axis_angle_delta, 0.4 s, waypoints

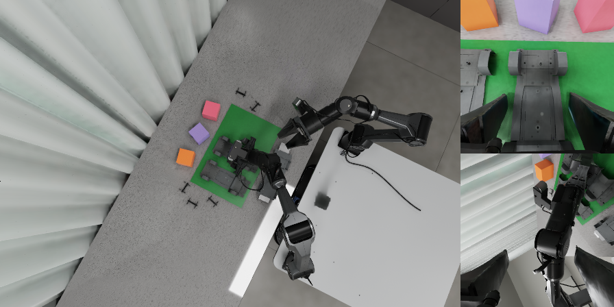R 282 -87 237, 53 79 -30, -50 0 -87, 88. L 427 -2 22, 61 -1 -79, 0 -100 1, 81. Camera 364 188 1327, 6 -14 -99, -89 -45 1

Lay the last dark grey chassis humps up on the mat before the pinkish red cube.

right position: 0.0 0.0 0.0; rotation: 0.16 0.44 0.89 0.1
left position: -1.6 0.4 3.9; rotation: 0.05 0.02 -1.00 5.5; gripper: 8.2
